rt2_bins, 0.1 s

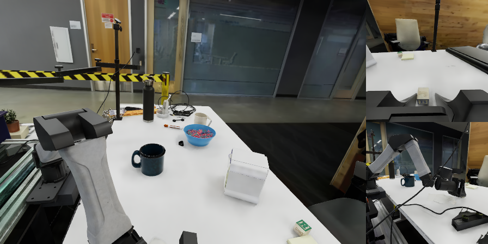R 440 -387 24, 97 -15 -20, -16 -99 0, 47. Camera 294 -530 484, 20 90 -40, 98 -18 9

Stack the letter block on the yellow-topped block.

0 128 128 128 129 127 128 98
